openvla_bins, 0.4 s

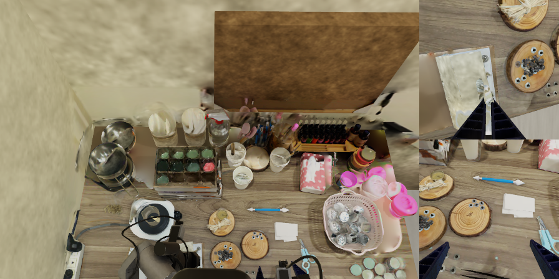R 215 409 1169, -8 -43 90, 99 -15 2, 103. L -59 405 1217, 34 22 92, 94 -8 -33, 8. Camera 1336, -1 -45 -89

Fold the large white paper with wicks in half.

128 128 128 128 128 128 255 139 140 153 132 131 125 0
